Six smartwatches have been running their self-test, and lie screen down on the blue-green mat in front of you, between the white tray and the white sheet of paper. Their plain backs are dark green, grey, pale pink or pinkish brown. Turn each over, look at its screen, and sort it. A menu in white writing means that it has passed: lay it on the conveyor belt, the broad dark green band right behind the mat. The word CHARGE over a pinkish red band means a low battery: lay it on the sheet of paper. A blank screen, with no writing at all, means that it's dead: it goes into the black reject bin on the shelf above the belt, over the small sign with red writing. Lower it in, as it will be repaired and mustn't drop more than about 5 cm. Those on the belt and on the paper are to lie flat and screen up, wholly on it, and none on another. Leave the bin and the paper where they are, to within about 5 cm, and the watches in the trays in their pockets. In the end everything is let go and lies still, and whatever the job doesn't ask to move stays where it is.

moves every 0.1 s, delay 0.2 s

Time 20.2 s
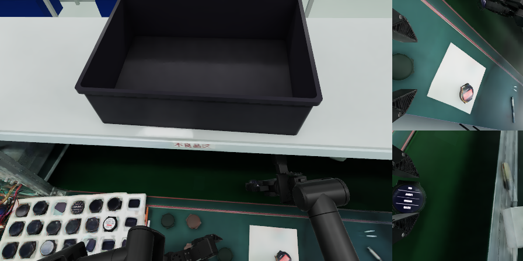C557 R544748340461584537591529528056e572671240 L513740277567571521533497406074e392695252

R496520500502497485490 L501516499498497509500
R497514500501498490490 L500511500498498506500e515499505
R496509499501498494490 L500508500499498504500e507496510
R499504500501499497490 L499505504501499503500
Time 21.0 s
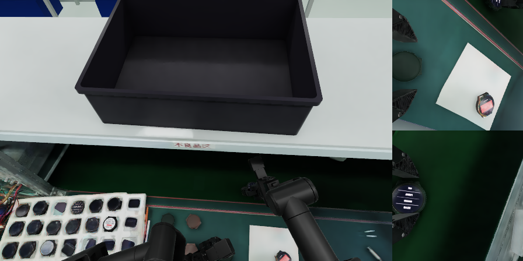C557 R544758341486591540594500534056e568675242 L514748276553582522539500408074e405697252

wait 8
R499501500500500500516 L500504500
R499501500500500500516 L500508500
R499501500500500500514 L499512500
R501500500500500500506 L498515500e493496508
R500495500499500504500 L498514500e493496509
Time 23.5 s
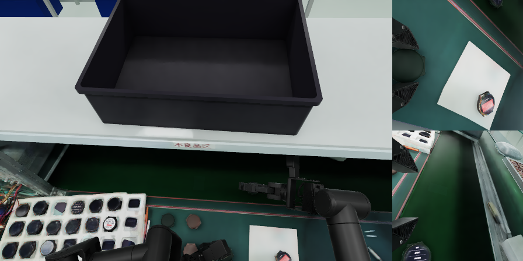C557 R531729332426556537565573519071e575671233 L514750276560577521536497407054e396693257

R467477465496504526500 L480447510506509473490
R466478463496504526500 L472454513505509474490
R466478464496505526500 L470457514505509474490
R466478464495505526500 L467462517505509474490e466487475
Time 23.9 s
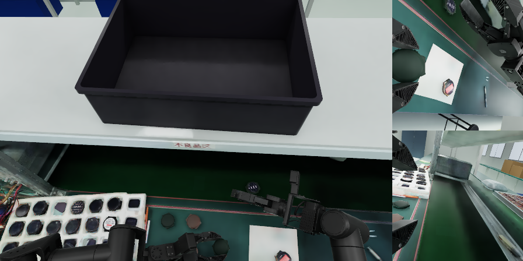C557 R518718319412527540534593512076e573676221 L509727280587547515521492403054e372685257

R466478464495504526500 L466465519504508474490e481496477
R467479466496504525500 L466466520504507475490
R468478467497504525500 L468467520504507475490
R473481472497503521500 L473471519503506479490
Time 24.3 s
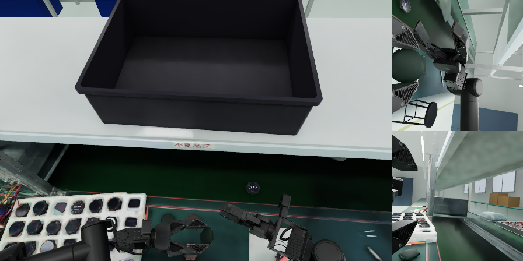C557 R503708306411495545497600506076e565684205 L497708285600508502503494400054e359680250

R478484477497502517500 L479477516502504483490
R485488484498502512500 L486483511502503488490
R489493489499501508500 L492490507501502492490
R495495495500500504500 L497495504501500496490e506506496
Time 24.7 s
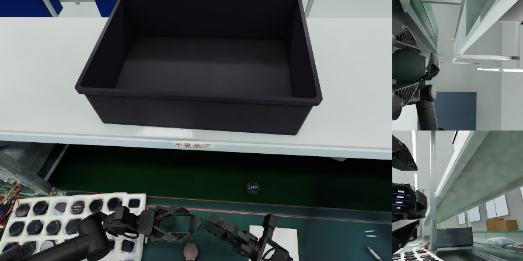C557 R493701296417473549470596503076e556688194 L486696291598479493492499400054e362682249

R498497498 L500498502e503504496
R500498500
hold
R500498500
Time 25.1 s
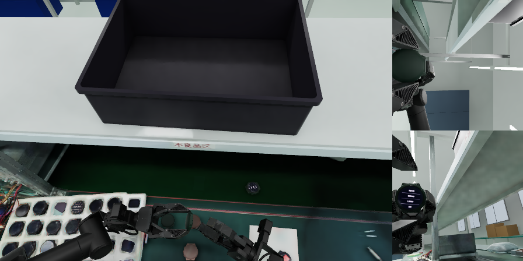C557 R491700294419469550466594502076e553689191 L485694293596475492492500400054e364684248

R500498500
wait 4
R495497501
R490496501
R483495502
R480494502
R483494501
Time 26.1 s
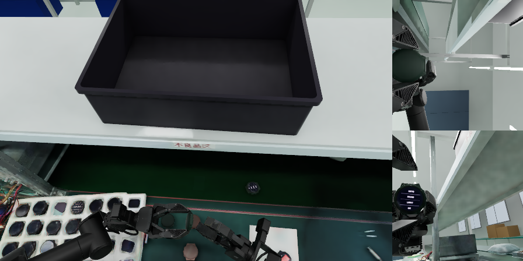C557 R488698294419469549466594503076e552690191 L485694293596474492492500400054e364684248

R487495501
R492498501
R496500500
R498501500500501500460
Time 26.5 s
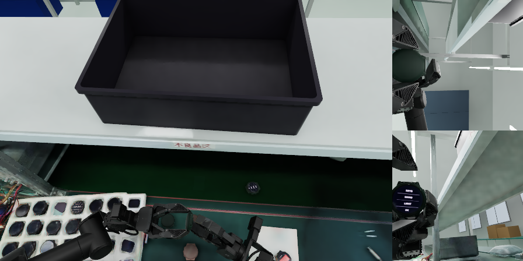C557 R482696295419469549465594503076e550691191 L485694293596474492492500400054e364684248

R499501500500501500460
R500501500500500500460
R500501500500500500460
R500501500500500500460 L499501500499500500521
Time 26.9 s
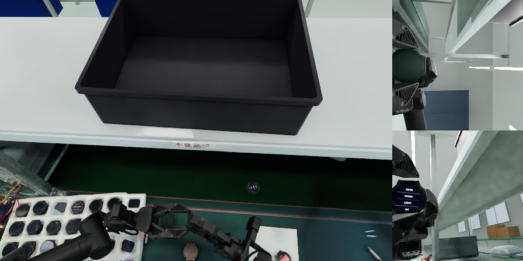C557 R482696295419468550465594503056e549691190 L485694293596474492492500400054e364684248

R500500500500500500460 L499501500499500500521
R509504501500500499490 L493499501500500500519
R516508501500500498490 L487496502500500500508
R526517515501499488490 L484503506497496507500
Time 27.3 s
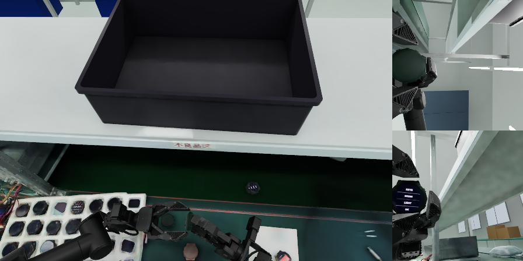C557 R482696295419468549465594503056e550691191 L485694293596474492492500400069e363684248

R530524526503497480490 L485511508495493512500
R532524537505497475490 L492519507493491516500
R529524540504496473490 L501525507492489518500
R528524542505496472490 L505526505492490519500
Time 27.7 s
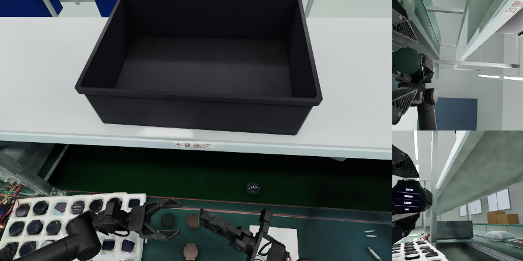C557 R492704301413484547484599504056e558688199 L479697296599486501500494400073e356678247

R528524542505496472490 L505525506492490519500
R527523541505495472490 L505523508492490519500
R527523541505495472490 L506524507492490518500e501499503
R524523539505496473490 L506524507493489518500e506505505
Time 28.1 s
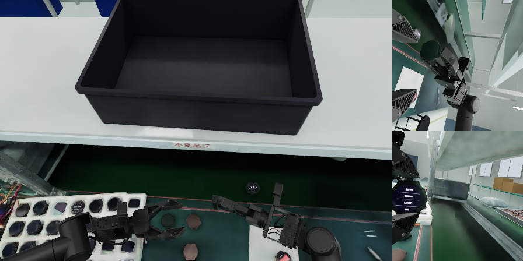C557 R503716317411518541524597509056e567683216 L481710300597516518520484403073e350672247

R522524535504496473490 L506523507492489518500
R518525529504495473490 L506522506492490518500
R516525527505495472490 L506521508493490518500
R513528522504495472490 L506523506493490518500
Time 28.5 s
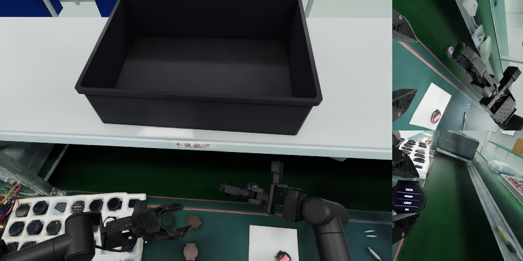C557 R514728331422550538559579516056e570678231 L482722303584545529541481411073e354674250

R509528518504495473490 L506524506493489518500e539524516
R505529514504495474490 L504526506492489518500e545526513
R504530511504495473490 L504527505492489517500
R502529507504495475490 L503526504492489517500
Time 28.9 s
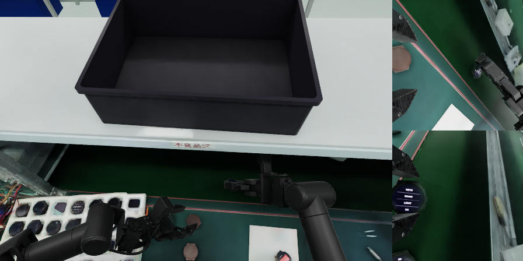C557 R521741339447576537585548524056e568676240 L483734305562570535560487421073e367681257

R499527505504495478490 L502525503492490516500
R499523503503496482490 L502520503494492513500
R496518502502497485490 L501518502495494510500
R498512502501498489490 L501512501496496507500
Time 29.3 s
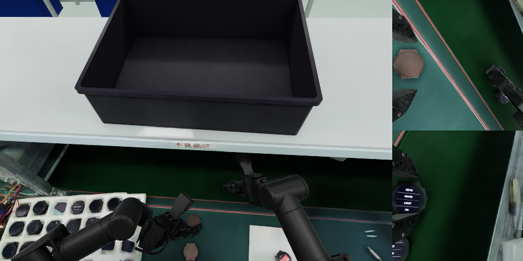C557 R523754342474589538594514531056e563678245 L484744306537586535574495432073e385689261

R497508500501498494490 L500509500498497505500
R501503501501499497490 L500504500
L501502499
hold
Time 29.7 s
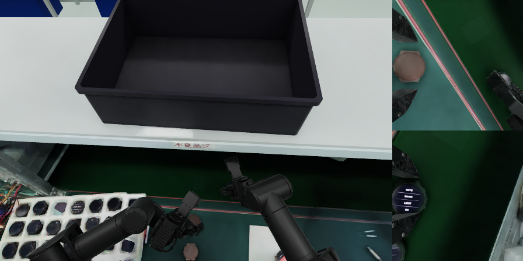C557 R522758342485591539594501534056e559680247 L484749307527590533578500437073e393690263

hold
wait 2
R501500501500500499516 L500504500
R501499501500500500516 L500508500
R501499501500500500514 L500512501
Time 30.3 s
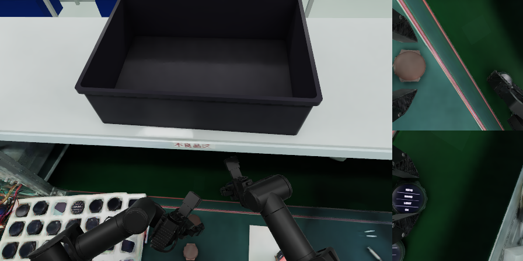C557 R523758342485591539594501534056e559680247 L484749307527590533578500437073e393690262

R500500500500500500506 L500515500
R500495500499501503500 L499513500
R499491500499501506500 L499510499
R500483500499502512500 L499506500
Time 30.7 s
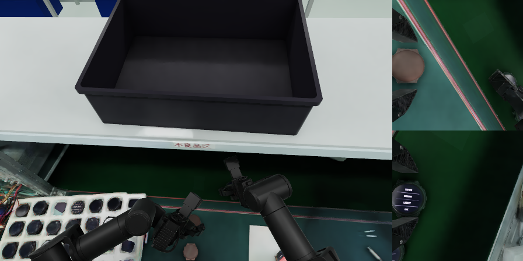C557 R522758342484591539594501534070e559680247 L484754307527590533578500437073e393691262

R499476498498503517500 L499504499
R500472496497504521500 L499502500499500500460
R499470494497505523500e519489488 L499502500499500500460e498496505
R499471490497505523500e518491485 L499501500500500500460e497496505
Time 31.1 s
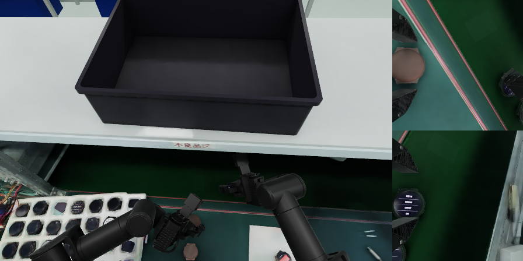C557 R520750341467587537592522531070e563677245 L484756307527591533578500437069e393691262

R498472488496504523500 L498500501501500501460
R495474485496504524500 L500490500502502497460
R494475483496505523500 L501482500503505493460
R492477479496505523500 L500468500506509487490
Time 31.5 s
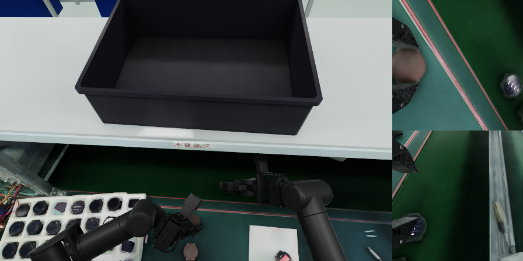C557 R517737337441572536580554525070e569675239 L484755307528590533577499436056e391690263

R490477477496504524500 L500456498508512482490
R488479473496504524507 L499451496509514480490
R486480471496505523507 L499453493510516479490
R485481468496504523505 L499456490510516478490
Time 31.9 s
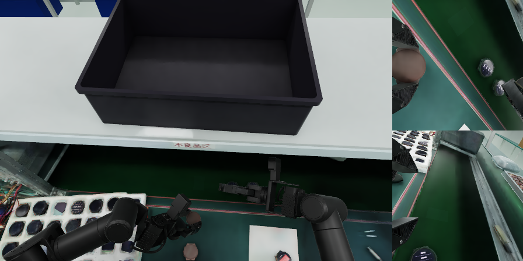C557 R512725329421549537558580518071e572676230 L485741306551579534566490425056e377685261

R483481467496504524500 L498460486509516478490e457480474
R482482466496504524500 L498465485509516479490e466484473
R481482465496504524500 L498466486509516479490
R482481466495504524500e481516463 L498467486508515478490
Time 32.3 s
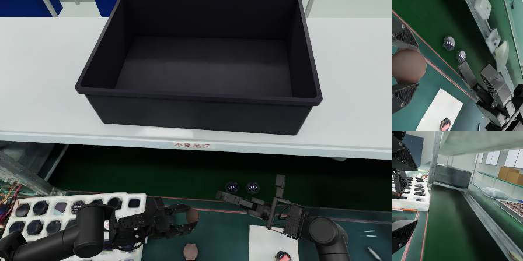C557 R505715318411521541528595512076e570680217 L486722303581552528541485410056e358677254

R482481466495503524500e478515464 L497470487508515478490
R483481468496504524500 L497471487508515479490
R484482469496504522500 L497471489508515480490
R486486475497503518500 L498474492507512482490
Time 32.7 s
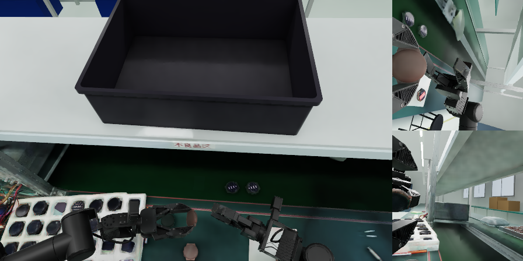C557 R497706305411491545493600506076e563685203 L486707297597520511513488402056e352674247

R489488480498502514500 L499478495506509484490e515517497
R493492486498502510500 L499485496504507489490e513513497
R495495490499501507500 L499490498503504493490
R498497495499500503500 L499494500502501497490
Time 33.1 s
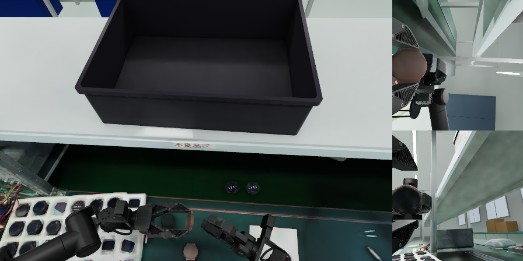C557 R492700296417472549470595504076e557688193 L485697293600496494493497400056e356679246

R498499498 L500497500
L500498499
L500498499
L500498499
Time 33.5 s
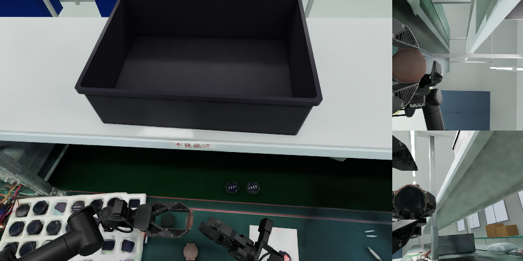C557 R491699294419469550466594503076e555688191 L485695293599492492492500400056e358681246

hold
hold
hold
hold
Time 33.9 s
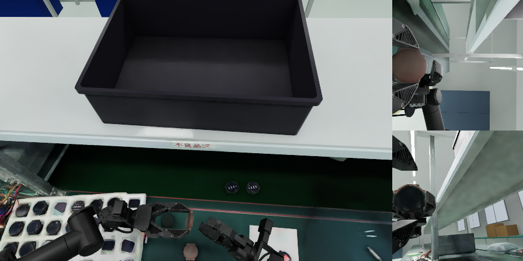C557 R491699294419469550466594503076e555688191 L485695293599492492491500400056e358681246

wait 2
R495498501
R490496501
R484494502
R481493502
R483493502501501501500
R488495502
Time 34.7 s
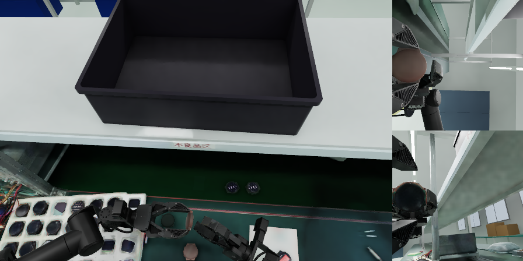C557 R486698294418470550467594502076e553689191 L485695293599492492491500400056e358680246

R493498501
R496499501
R499499501500500500460
R500500501500500500460
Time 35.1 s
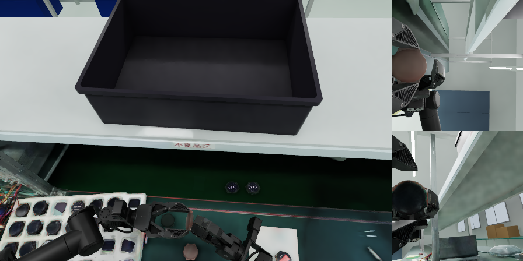C557 R482696295419469550466594503076e550690190 L485695293599492492491500400056e358680246

R500500501500500500460
R500501501500500500460
R500501501500500500460 L500500500500501500519
R500501501500500500460 L500500500500501500519
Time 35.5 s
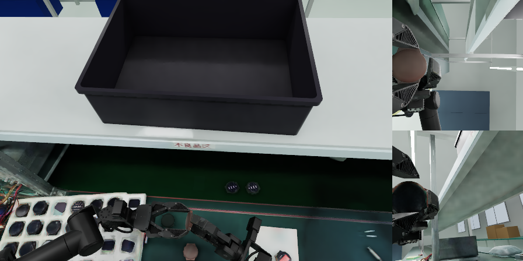C557 R482695295419468550465594503054e550690190 L485695293599492492492500400056e358680246

R510501500501501499490 L496499500500500500517
R521499500502501498490 L492498500500500500507
R527481502508503489490 L485502499500500504500
R526462505514506481490 L481506497500500507500
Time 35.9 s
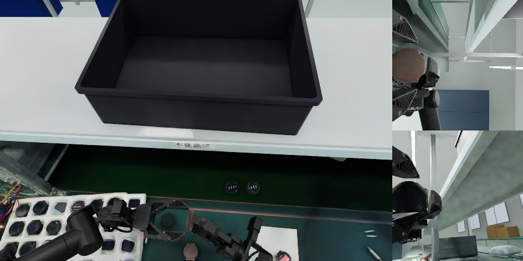C557 R484696295419469550466594504054e552690190 L484694293599491491491500400073e357679246

R524447506518507478490 L488516494500499513500
R522445505518507478490 L498525490501499517500
R521443506518507477490 L502528486502500519500
R520443506518507477490 L503529487501500519500
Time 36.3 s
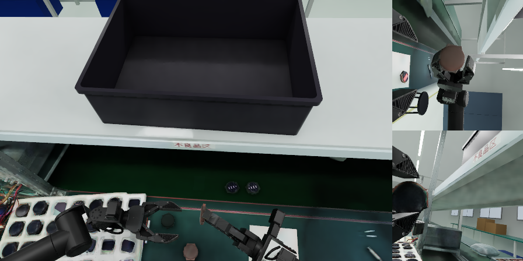C557 R494681297416481552493597524054e559684186 L479699292600505492492499400073e351674246

R519440507519507477490 L504529487501500519500
R519438508519507476490 L504529487501500519500
R517435509519506476490 L504528487501501519500e506505506
R516432509519506477490 L504528488501501519500e511510508
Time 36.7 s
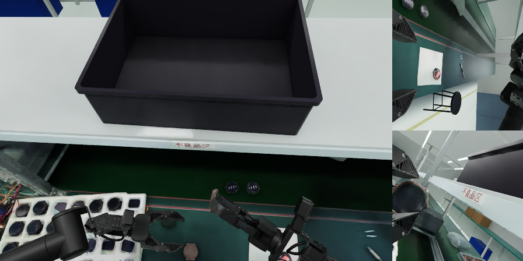C557 R502658300418496558528585545054e567676186 L481712286594533494494498400073e349670247

R513431510518506478490 L505526490502500518500
R512431511517506479490 L504527490502500518500
R510430511517506480490 L504528491501500518500
R509429512516506480490 L504529493501500519500
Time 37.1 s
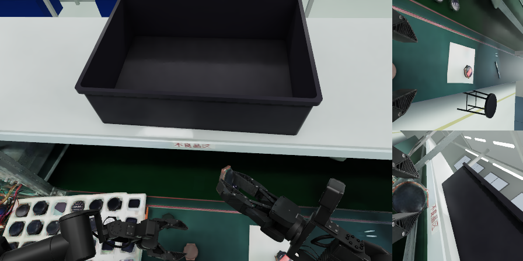C557 R508632305424507565556558559054e580664196 L481725282581558495495499400073e354674252

R508430514515505480490 L504529495501500518500
R508431517514505480490 L504527495502500517500
R508438529510506481490 L501526497501500516500
R506445539506507481490 L502523498500501513500
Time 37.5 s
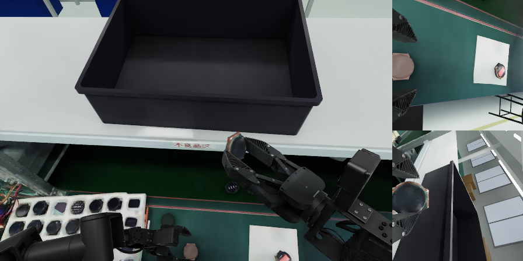C557 R512605311433514573574527562054e591640208 L482737279562578497496499400073e366680260

R505462552499508483490 L501519501501500511500
R503476560494508485490 L500516501501500509500
R502497565489507488490 L500511501500500506500
R502510567486507490490 L499509502500499505500
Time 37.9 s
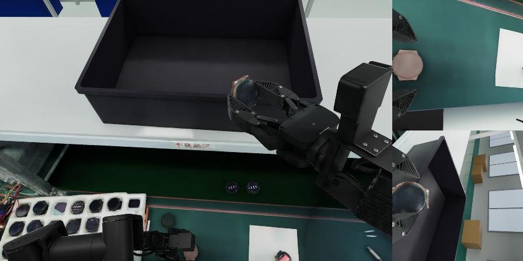C557 R516586328446526580584504555054e590607219 L483746278547588498496499400073e379683265

R503524566485508491490 L499504501
R502531563485508491490
R502544556484506492490
R502550551485506493490
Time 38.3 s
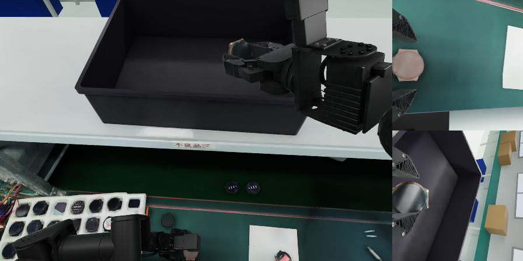C557 R517589355460547578589501545054e575582235 L483749278543590498496500400073e383684267

R503559543486505494490e465501547 Le498495506
R501563537487504495490e468510544 Le498494506
R500562531488503496490 L498501504
R499559528489502496490
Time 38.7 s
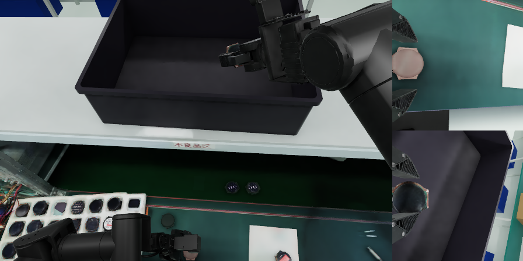C557 R518609374471566570592500538054e558576253 L483748278543590498496499400073e383684267

R500549523491502496490
R501541518493502497490
R500528512495502498490
R501520508496501499490 Le498494507
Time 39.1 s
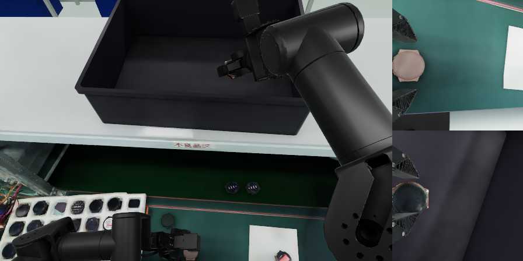C557 R518630384477576561594500535054e546581267 L482749278542591498496499400073e383683268

R499510505 Le498494506
R500504502 L500500503
L500500499
L500500498
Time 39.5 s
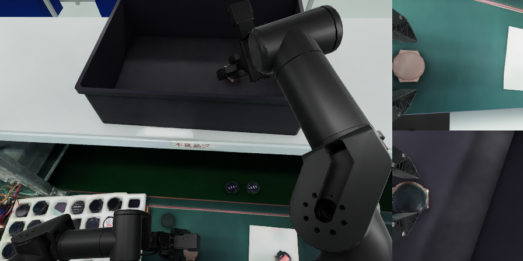C557 R519636387479579558594500534054e541585272 L482749279542591498497500400073e382682269

hold
hold
hold
hold
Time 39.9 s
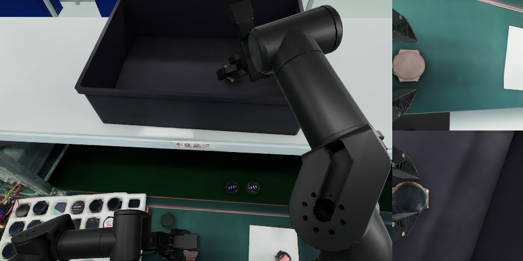C557 R519636387479579558594500534054e541585272 L482749278542591498496499400073e382682269

hold
R500500500500500500518 L500504500
R500500500500500500518 L500508500
R500500500500500500516 L500512500
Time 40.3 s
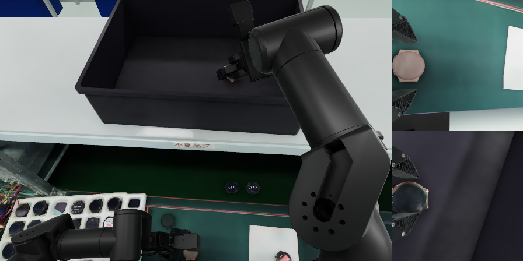C557 R519636387479579558594501534054e540585272 L483749278543590498496499400073e382682270

R500500500500500500507 L500515500
R499491495502500501500 L499513500
R499482491503499501500 L499510499e498496504
R499462483507498503500 L500506499e498495505
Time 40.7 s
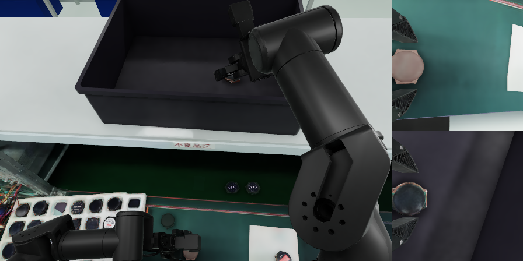C557 R519636387479579558594500534070e542584271 L483753279543590498497500400073e382682269

R498448477510498504500 L499503502
R498438471512497505500 L499501501501500500460
R497435469512496505500 L499500500500500500460
R497437465513496506500 L500499499500501500460
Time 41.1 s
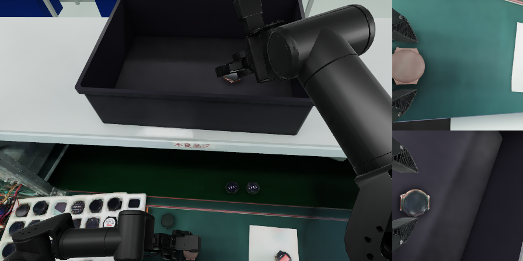C557 R518623380475572565593501536070e552580262 L483756279542591498497500400069e382681270

R497439462513496506500 L501499499500501500460
R497447453514495507500 L501495500500500498460
R497452448515494507500 L501491500500500496460
R497464441515493508500 L500483501500500493490e482489502
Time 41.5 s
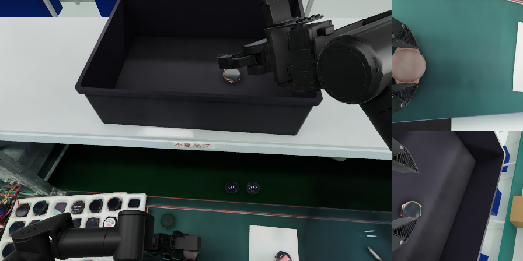C557 R517599365466558574591501541070e566578245 L482756279543590498496500400056e381680271

R496471437515493509500 L500477500499501491490e476486500
R497484433514492510500 L499468505500501487490
R497491432514492510500 L501462505500500484490
R495509436510492513500 L499462507500500482490
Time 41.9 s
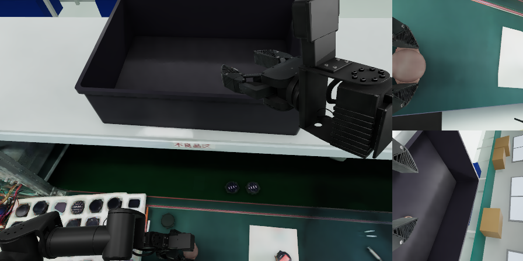C557 R516587342453538580587502550070e583593227 L483748278553585497495499400056e373676270

R493521440506492516500 L500463506499501481490
R493539452499493518500 L498467507499500482490
R493549462495493519500 L500468507499500482490
R493560475490494519500 L499472508499501483490
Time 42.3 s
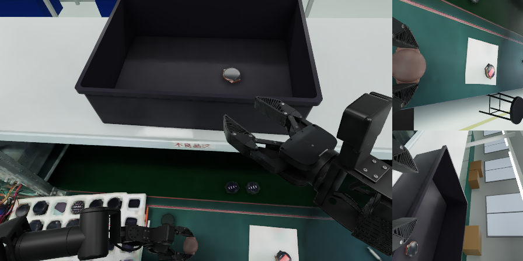C557 R514593317439518577579513560070e592623213 L484732281574567495494499400056e359670264

R492564483487494519500 L498474510499500483490
R490566487486494519500 L498474511499500482490e491503481
R490566487485495519500 L499475510498500482490e495507483
R489566487484494520506 L499476511498500482490
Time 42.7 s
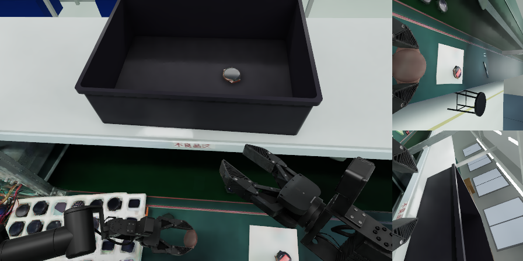C557 R511616307429510569567541563070e587653203 L485718284589545493493500400056e352667257

R488566488483494521506 L499475511498500482490
R487566488482494522505 L499477511498500483490
R487565488482493523500 L501477509499500483490
R486563490482493524500 L501480508499500485490
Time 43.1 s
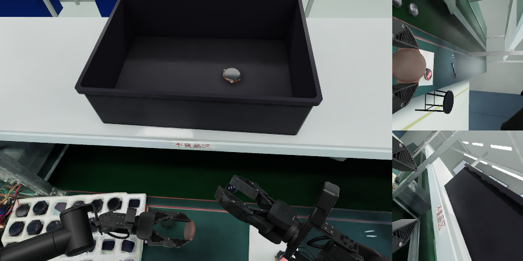C557 R506643303421503561546569556075e575671192 L485707288598520492492500400056e351670252

R485561491481494524500 L501482507499500487490
R484558491481494523500 L500486506499500490490
R484557491482493523500 L501488505499501492490
R484555492482493523500 L501492503499500494490e507510495
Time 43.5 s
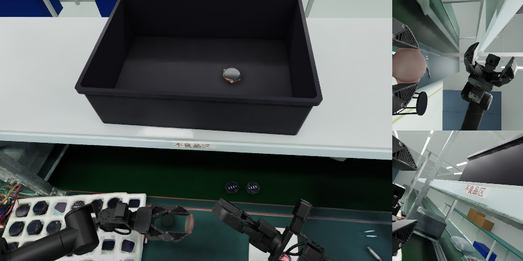C557 R500667298417489554513591539076e564679185 L485698292600499491491500400056e354675251

R483553493482493522500 L501494502500500496490e506508495
R485545495485494518500
R488538496488496515500e485516514
R492525498492497511500e487513511
